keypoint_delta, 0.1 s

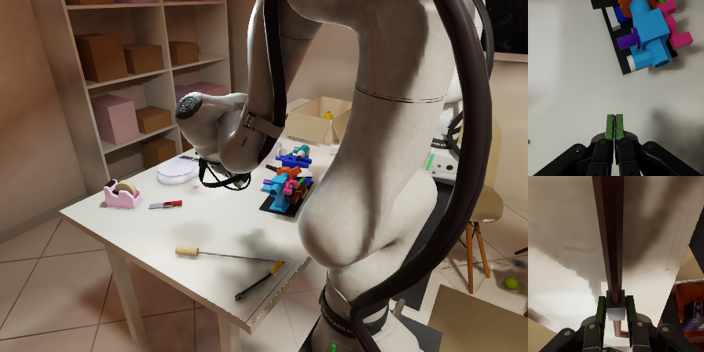R 579 597 1523, -31 87 -38, 76 0 -64, 21. L -78 487 856, 23 83 51, 79 14 -60, 0. Camera 642, 0 48 88, 100 1 0

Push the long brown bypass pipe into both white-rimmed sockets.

R499495499514498485483498511
